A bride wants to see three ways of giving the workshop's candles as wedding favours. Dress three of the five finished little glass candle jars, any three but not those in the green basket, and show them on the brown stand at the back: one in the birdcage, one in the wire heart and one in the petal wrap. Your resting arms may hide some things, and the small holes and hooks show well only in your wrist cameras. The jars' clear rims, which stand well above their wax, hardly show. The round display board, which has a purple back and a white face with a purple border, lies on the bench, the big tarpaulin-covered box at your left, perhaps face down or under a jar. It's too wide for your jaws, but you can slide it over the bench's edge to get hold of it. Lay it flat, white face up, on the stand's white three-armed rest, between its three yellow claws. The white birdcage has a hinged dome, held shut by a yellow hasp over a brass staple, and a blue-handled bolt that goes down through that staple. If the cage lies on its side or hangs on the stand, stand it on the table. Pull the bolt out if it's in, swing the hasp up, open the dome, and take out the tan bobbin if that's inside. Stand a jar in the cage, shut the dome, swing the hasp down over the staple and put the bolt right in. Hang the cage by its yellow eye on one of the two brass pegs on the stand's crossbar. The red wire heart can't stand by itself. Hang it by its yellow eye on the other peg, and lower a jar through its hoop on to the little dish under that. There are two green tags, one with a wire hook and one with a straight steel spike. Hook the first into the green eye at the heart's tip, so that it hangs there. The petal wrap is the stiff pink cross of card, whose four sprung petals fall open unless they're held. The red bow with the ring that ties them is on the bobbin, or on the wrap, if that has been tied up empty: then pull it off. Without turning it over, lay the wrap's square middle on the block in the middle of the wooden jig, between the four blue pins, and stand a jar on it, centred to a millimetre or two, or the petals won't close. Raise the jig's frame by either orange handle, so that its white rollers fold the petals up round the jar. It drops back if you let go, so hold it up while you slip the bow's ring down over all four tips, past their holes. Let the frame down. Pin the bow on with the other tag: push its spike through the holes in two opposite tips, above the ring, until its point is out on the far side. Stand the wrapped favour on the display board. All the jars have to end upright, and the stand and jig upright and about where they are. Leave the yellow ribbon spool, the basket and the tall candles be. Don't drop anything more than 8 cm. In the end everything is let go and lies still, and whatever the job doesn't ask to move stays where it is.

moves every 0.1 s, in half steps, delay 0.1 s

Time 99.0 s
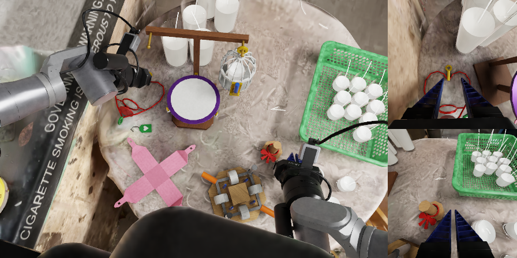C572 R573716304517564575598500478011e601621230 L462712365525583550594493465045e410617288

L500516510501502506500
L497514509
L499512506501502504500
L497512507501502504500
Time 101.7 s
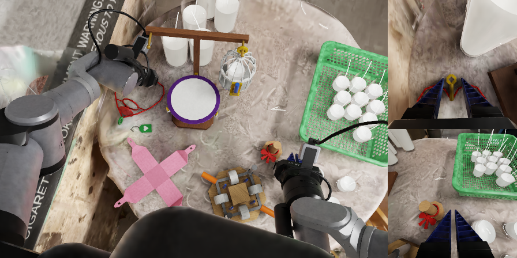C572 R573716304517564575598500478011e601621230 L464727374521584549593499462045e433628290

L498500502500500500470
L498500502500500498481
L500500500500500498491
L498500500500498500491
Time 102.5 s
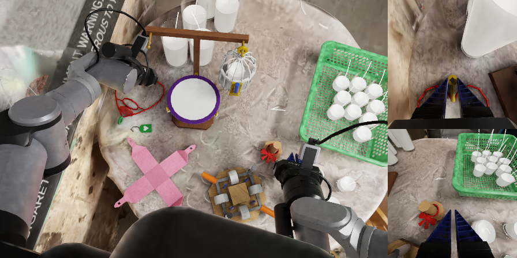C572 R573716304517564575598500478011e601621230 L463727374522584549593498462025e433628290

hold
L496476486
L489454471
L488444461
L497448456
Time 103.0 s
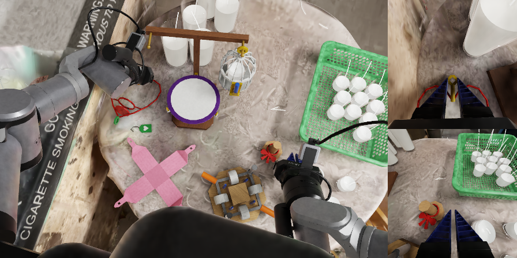C572 R573716304517564575598500478011e601621230 L461721372520584550593499464025e422623290

L499438468514502496490
L500432476529500491490
L507432468534502486490
L505432469534500486490
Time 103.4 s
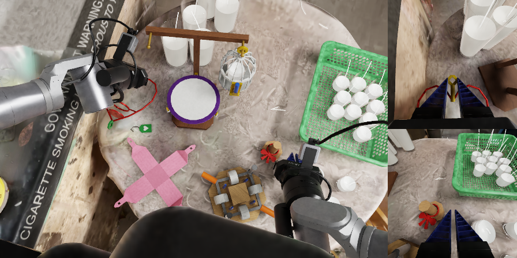C572 R573716304517564575598500478011e601621230 L459707367523575562593501464025e405617285

L502432471534500486490
L500428476534498486490
L496430474534498486490e458538424
L498428476534498486490e467544420
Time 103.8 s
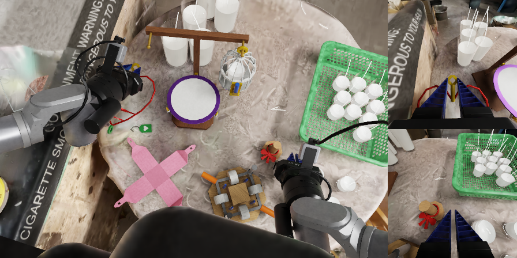C572 R573716304517564575598500478011e601621230 L459692362529554579593502464025e393622272

L494432475532496487490
L494428477534496486490
L497444480528498487490
L498460484521498491490
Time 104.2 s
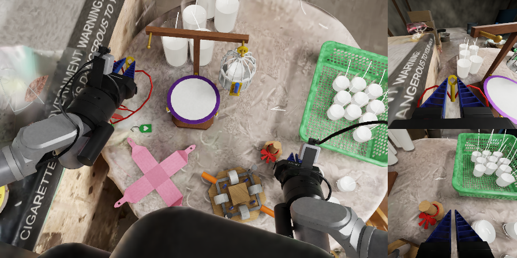C572 R573716304517564575598500478011e601621230 L458678358531529590594503467025e388630257

L496462488519498493490
L498462486519498493490
L499464484519498493490
L501464484519500493490
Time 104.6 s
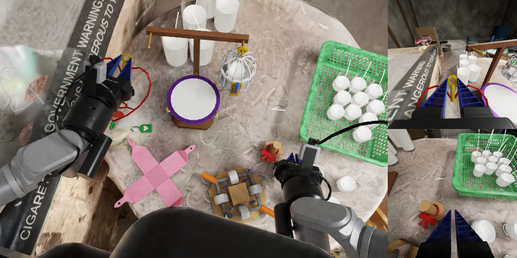C572 R573716304517564575598500478011e601621230 L458669355531514594595503468025e389635248

L499462484521500493490
L498464484521498493490e522534450
L502462475525496490490e532540444
L503458469530496487490
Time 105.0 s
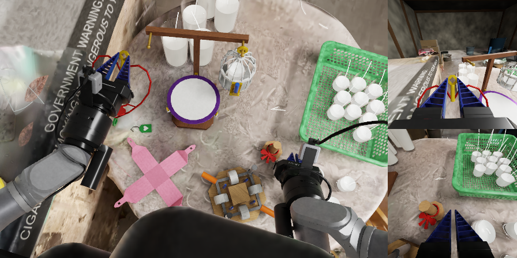C572 R573716304517564575598500478011e601621230 L458661352531496595595503469025e392641240

L509470464531498489490
L514484459529498491490
L525494456531498489490
L533500454533498489490
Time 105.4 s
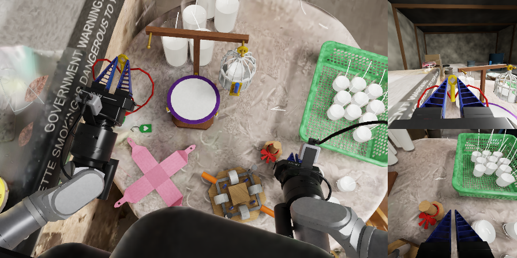C572 R573716304517564575598500478011e601621230 L460654344528471592596502472025e398646235

L526506474519500493490
L526504496519500493490
L530496507529498491490
L527502506519498495490
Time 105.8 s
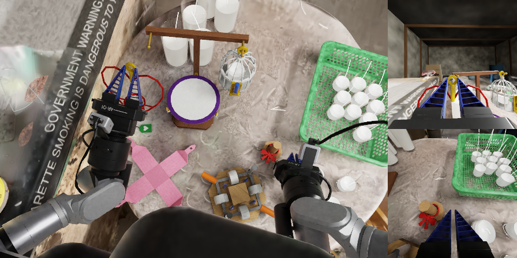C572 R573716304517564575598500478011e601621230 L466653339524453585596501473025e406651238

L516504514512498498490
L513500516512500496490
L515498518512500496490
L512500514508500499490
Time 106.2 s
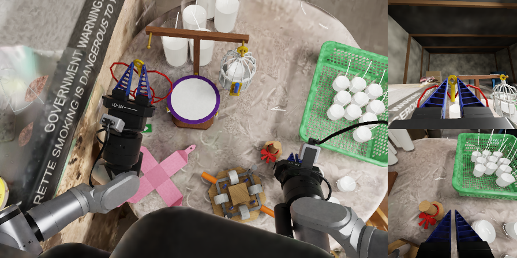C572 R573716304517564575598500478011e601621230 L469654342522443580597500474025e415654245

L512500512508500499490
L510500513508500497490
L512500512508500497490
L510498513508500499490
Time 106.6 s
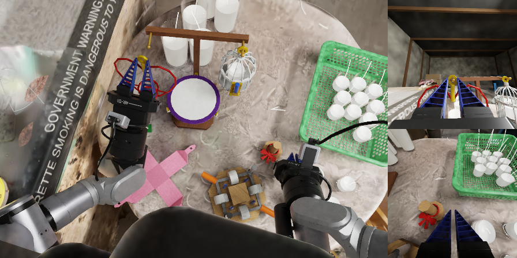C572 R573716304517564575598500478011e601621230 L471654345520439576597500474025e421655250

L507498507
L504500501
hold
hold
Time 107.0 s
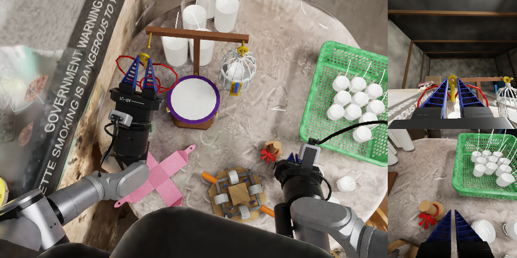C572 R573716304517564575598500478011e601621230 L472654346520437575597501474025e425655253

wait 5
L503502518500496500490
L507504533498492500490
L504500528498494500490
L503502520
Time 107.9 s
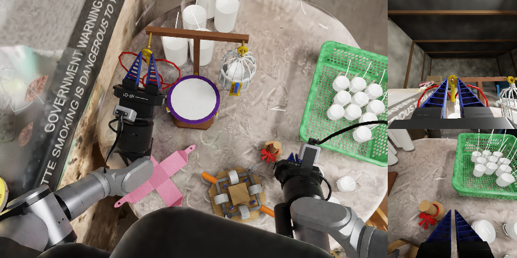C572 R573716304517564575598500478011e601621230 L473654349518437575597500477025e428655255

L501502522
L501500516
L500500514
L501502516
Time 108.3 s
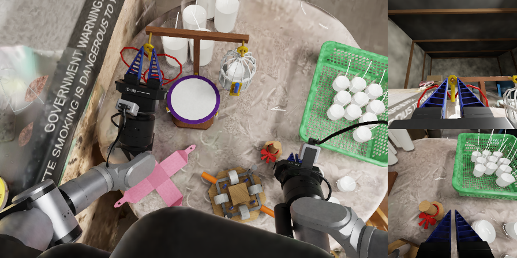C572 R573716304517564575598500478011e601621230 L474654353518437576597501477025e430655257

L503500518
L502500510
L499502508
L496504513
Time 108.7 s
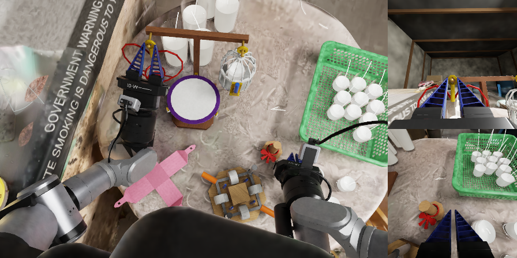C572 R573716304517564575598500478011e601621230 L475654355518437576597501477025e433654260

L499504516
L498502511
L499502504
Le499496508
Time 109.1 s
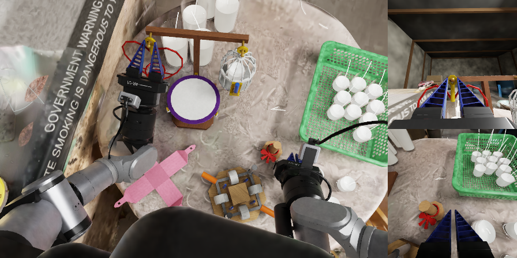C572 R573716304517564575598500478011e601621230 L474655357518437576597501477025e434653261

hold
hold
hold
hold
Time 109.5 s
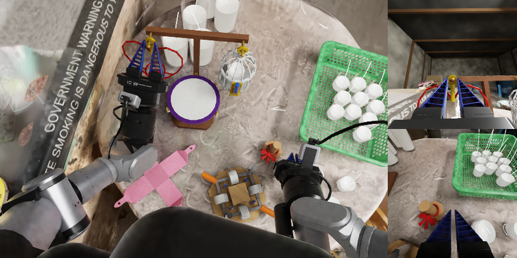C572 R573716304517564575598500478011e601621230 L474655357518437576597500477025e434653262

hold
hold
hold
hold
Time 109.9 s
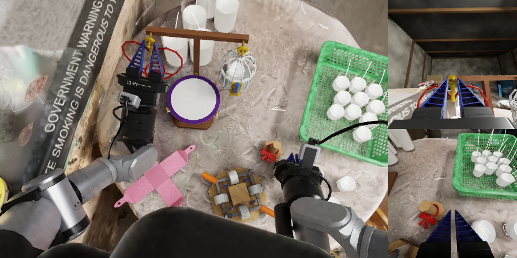C572 R573716304517564575598500478011e601621230 L474655357518437576597500477025e434653262

L500500500500500500522
L500500500500500500522
L500500500500500500515
hold
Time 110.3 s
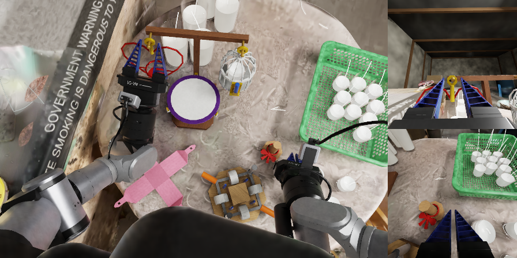C572 R573716304517564575598500478011e601621230 L474655357518437576597500477044e434653262

hold
hold
hold
L495508479
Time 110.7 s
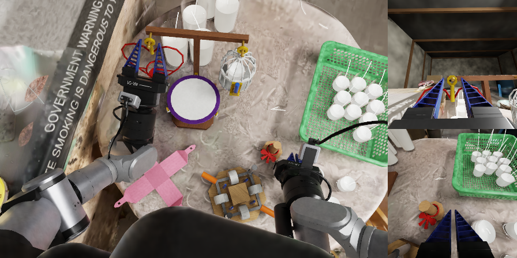C572 R573716304517564575598500478011e601621230 L474655357518437576597500477044e434653262

L491516455
L491524441
L491520441
L489526457486498490500
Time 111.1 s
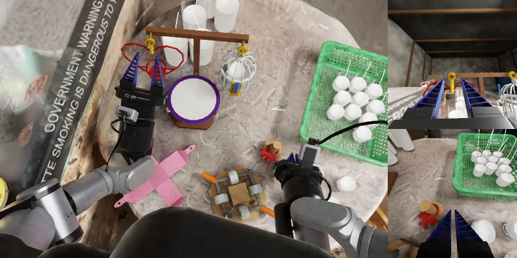C572 R573716304517564575598500478011e601621230 L473658349518437576597501478044e430655256

L488532474473496480500
L491530479470496476500
L489530480470496476500e473504458
L489530480468496475500e475502459
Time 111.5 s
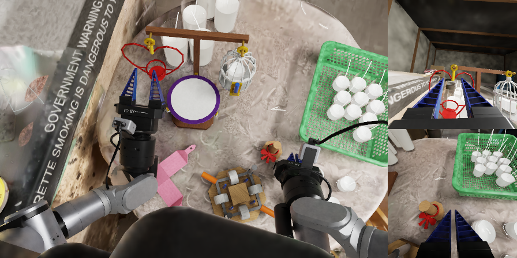C572 R573716304517564575598500478011e601621230 L470665343508451587597485482044e425657246

L495530479468498475500
L493530479470498474500
L491530479470496476500
L491530479468496477500
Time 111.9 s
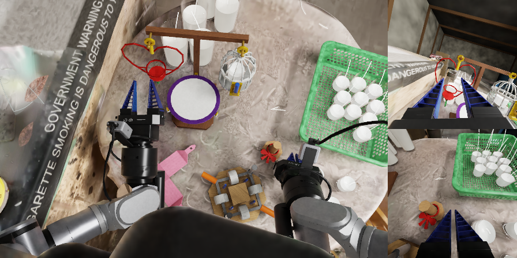C572 R573716304517564575598500478011e601621230 L468672339499472596593465490044e421658237

L491528479468496475500
L489528480470494474500
L489528480470494474500e488496474
L489530480468496475500e484494478
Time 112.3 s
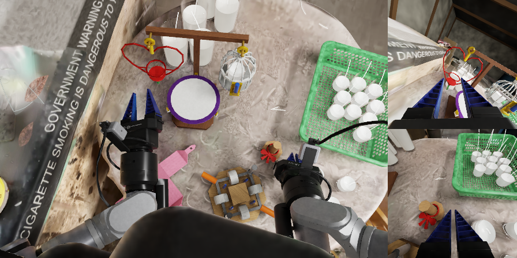C572 R573716304517564575598500478011e601621230 L466679335493496600586449504044e419657229

L491526481470496476500
L491526481470494476500
L491526481470494476500
L491526481470494476500
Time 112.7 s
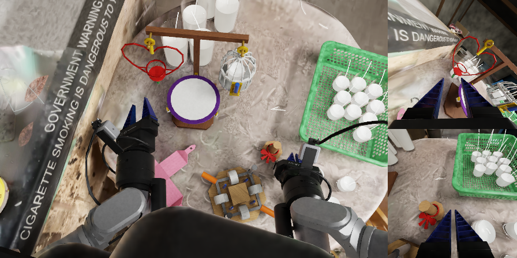C572 R573716304517564575598500478011e601621230 L464686331491521597576438520044e417656224

L489526483470494476500e484494501
L490526485470492476500e485496508
L490524489470492478500
L493522491470490478500
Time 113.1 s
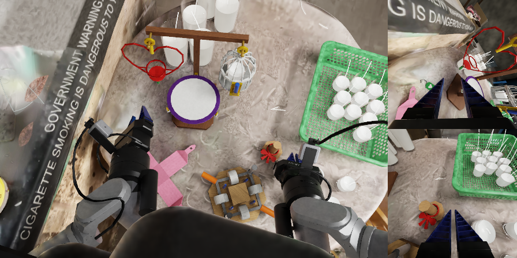C572 R573716304517564575598500478011e601621230 L463694327493545589563433539044e415655224

L491520493473490480500
L495520495473488480500
L493520495471488480500
L498518498471486480500
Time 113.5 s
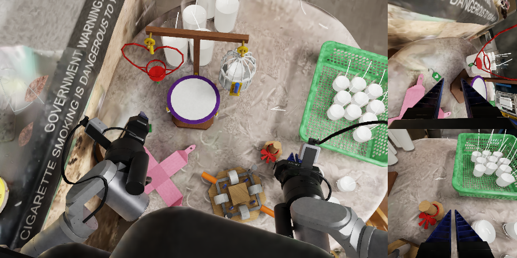C572 R573716304517564575598500478011e601621230 L462700325495565576550436558044e415656228

L496518501471486482500
L498520502471484482500
L495522505471482484500
L499520506469482485500e514500552
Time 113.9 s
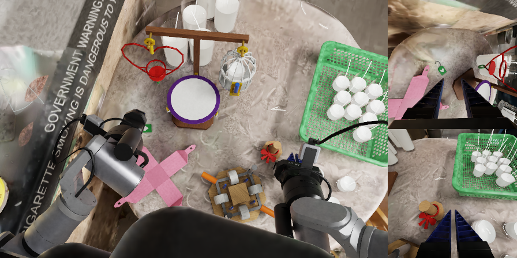C572 R573716304517564575598500478011e601621230 L461704324498581559535446576044e418657235

L499520506469482485500e511496557
L498518511472482486500
L499520506470480487500
L503520508468480487500
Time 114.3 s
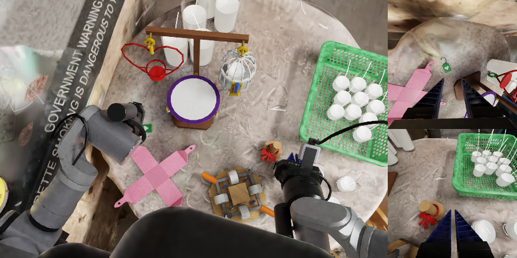C572 R573716304517564575598500478011e601621230 L462709325501592539520462590044e421656246

L503520508468480487500e512486561
L501518508472480486500e503482556
L495516507476484490500
L497514505478486491500
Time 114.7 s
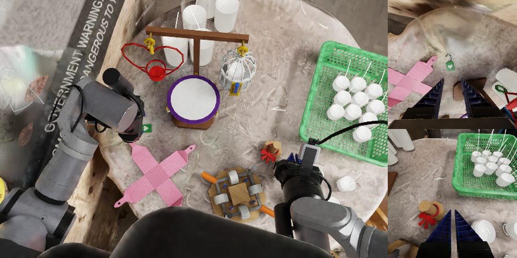C572 R573716304517564575598500478011e601621230 L463713326507598518505481598044e425654256

L499514504481488493500
L503514504480488491500
L504514501478486491500e498478541
L502508502487490494500e489480530
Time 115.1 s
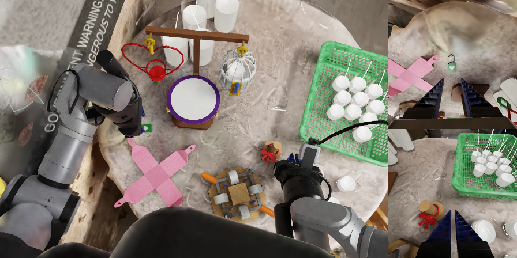C572 R573716304517564575598500478011e601621230 L463716326512599504495496600044e427652263

L494504503
hold
hold
hold
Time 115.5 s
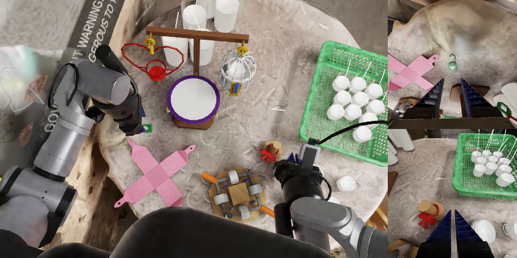C572 R573716304517564575598500478011e601621230 L463716327514599501493500600044e425650266

L500520500
L502534502
L504536497
L504518497
L502514500
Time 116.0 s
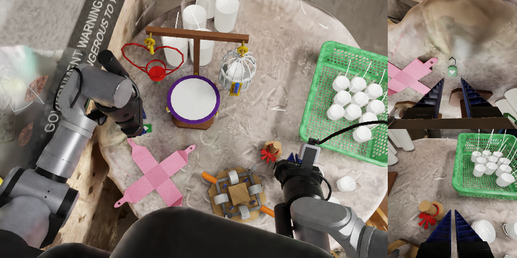C572 R573716304517564575598500478011e601621230 L463722327514599501492500600044e426650266

L504518501
L504518499
L504514499e499496506
L504514499e497496507
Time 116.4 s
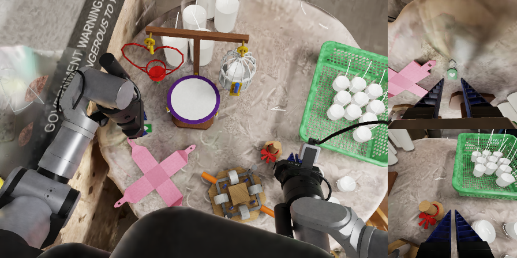C572 R573716304517564575598500478011e601621230 L463725327514599501492500600044e427650266

L500514502
L500514502
L502508500500502500471
L504502499500502500471
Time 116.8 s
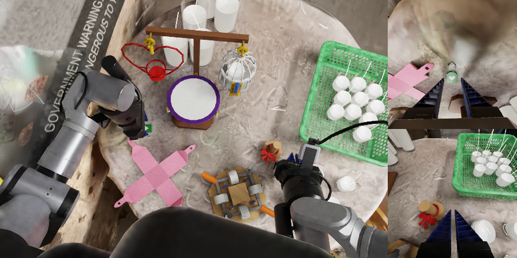C572 R573716304517564575598500478011e601621230 L463728327514599501492500600039e426650266

L504500499500500500481
L502500500500500500491
L502500500500500500491
L504500499500500500491
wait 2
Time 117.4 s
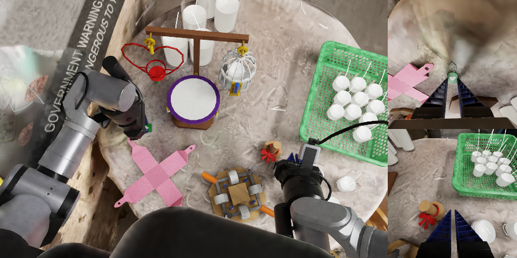C572 R573716304517564575598500478011e601621230 L463728327513599501492500600025e427650266

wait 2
L500460500
L500420500
L494434501511512506490
L493470493519524515490
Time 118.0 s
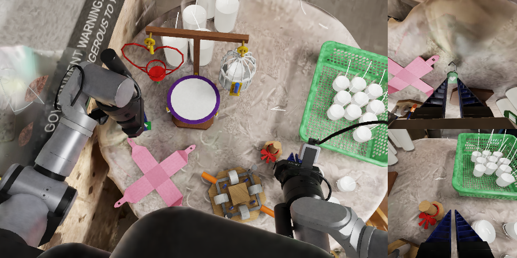C572 R573716304517564575598500478011e601621230 L464719327513599502494499600025e425649266

L493490479517530520490
L495488483519530519490
L493488483521528519490
L495490481519528519490e466494487
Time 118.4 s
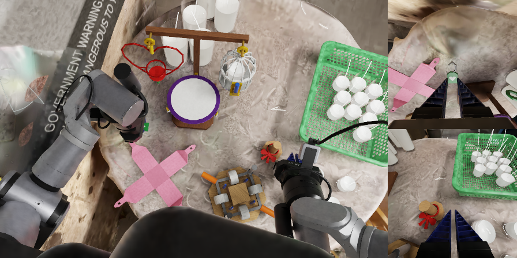C572 R573716304517564575598500478011e601621230 L463715324501599514514486598025e421650262

L493490481519530519490e464490491
L494488485519530519490
L498490484515524516490
L496492488512518512490
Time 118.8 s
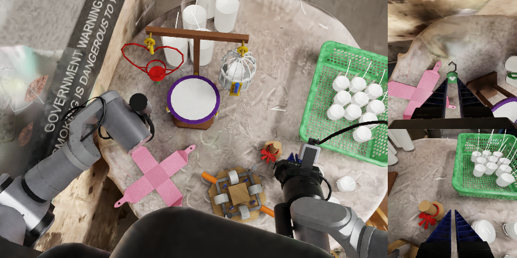C572 R573716304517564575598500478011e601621230 L462713321492596528536476590025e415650259

L494494489512518510490
L494494489512518510490
L496492490512518512490
L499492492512518512490e484490502
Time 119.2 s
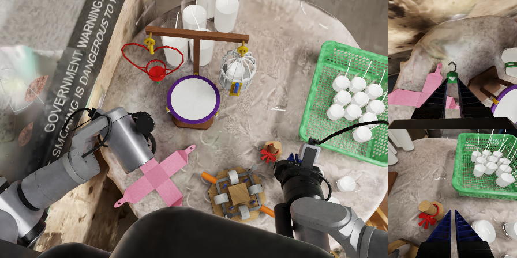C572 R573716304517564575598500478011e601621230 L461711319488592538548472583025e412649257

L496494490512518512490e482490503
L497492492512520512490
L499494492512518512490
L499494494512518512490
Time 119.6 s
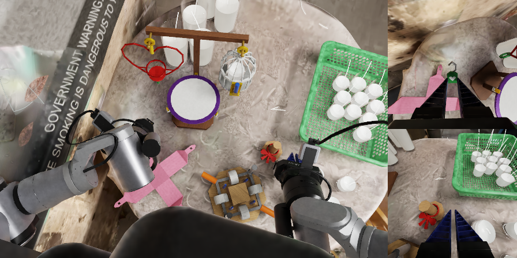C572 R573716304517564575598500478011e601621230 L461710317486587548561470573025e410648257

L499496492510518511490
L497494494510516511490
L499496496510516513490
L500496498510516511490
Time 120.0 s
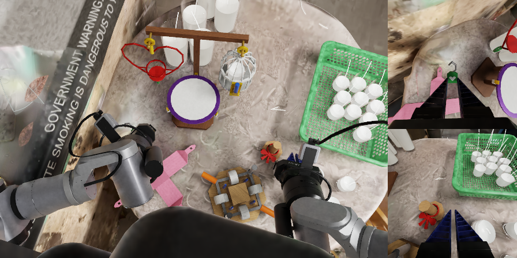C572 R573716304517564575598500478011e601621230 L461709316486582555570469564025e408647256

L500496498510516511490
L500494500510516511490
L502496502512520514490
L503494506517524518490e494500491
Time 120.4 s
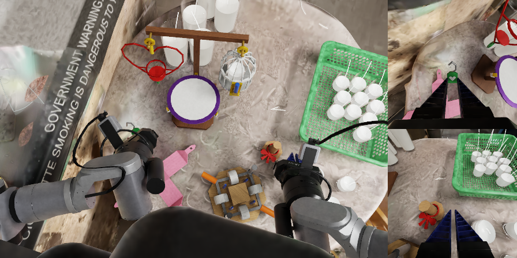C572 R573716304517564575598500478011e601621230 L461707316486575564581471551025e407647256

L505496507517524518490e494502491
L506498509515522516490
L509500517512522514490
L510500523512520514490
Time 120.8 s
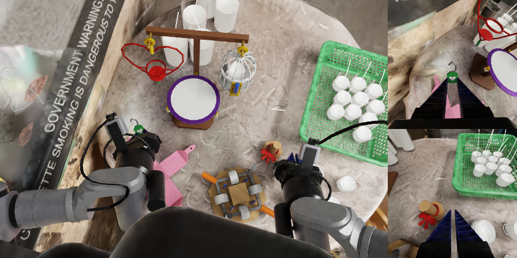C572 R573716304517564575598500478011e601621230 L463706318490566575591475534025e406647255

L514500534517522516490
L517500542517524518490
L518504548520526521490
L521506553520528521490
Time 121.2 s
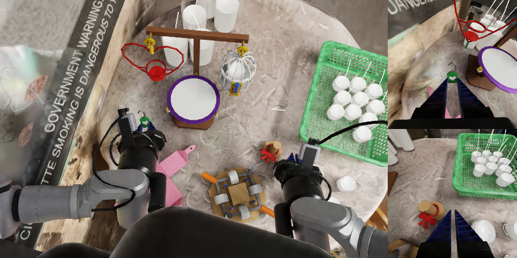C572 R573716304517564575598500478011e601621230 L467706325497555583597483515025e407646259

L519514554520528521490
L517512558520528521490e510500513
L516520560520528521490e514500512
L516520562519526519490
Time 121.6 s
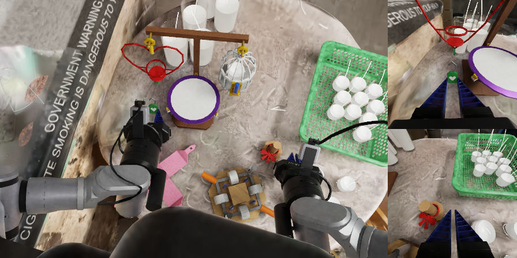C572 R573716304517564575598500478011e601621230 L472708337508543590600497493025e409645263

L513522559517524518490
L512520549515520516490
L508516539512516514490
L503510522507508507490
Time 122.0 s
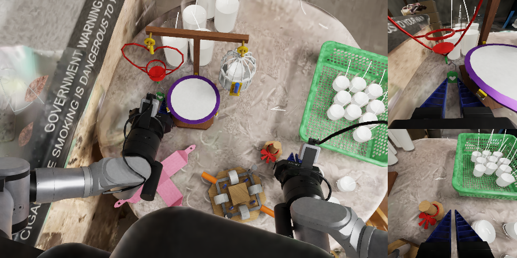C572 R573716304517564575598500478011e601621230 L475712347519534592597510477025e413645266

L501508520505506505490
L505508521505510507490
L503506522507508507490
L502506516505506505490
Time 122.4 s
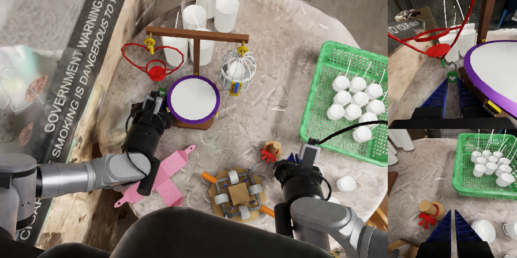C572 R573716304517564575598500478011e601621230 L477713351523530592595515471025e416645268

L502508516503506506490
L503504518505506505490
L503502518505506503490
L502504516505506503490
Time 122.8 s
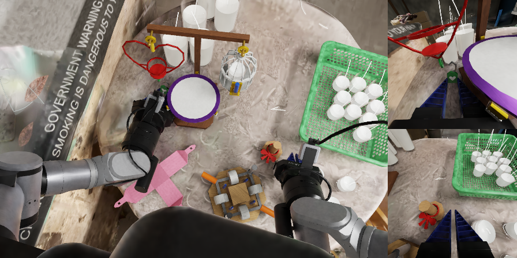C572 R573716304517564575598500478011e601621230 L478715354526528592593519467025e418645269

L500502510
hold
hold
hold
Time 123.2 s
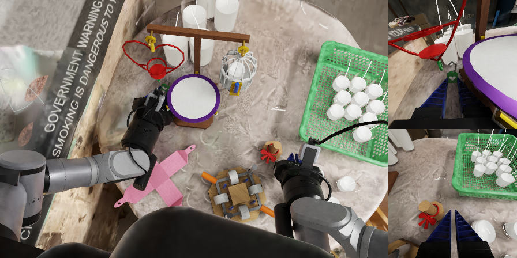C572 R573716304517564575598500478011e601621230 L478715356528527592592521466025e419645269

L493500505
L485498508504504499490
L480496511504504499490
L478500512502504502490
L489500506
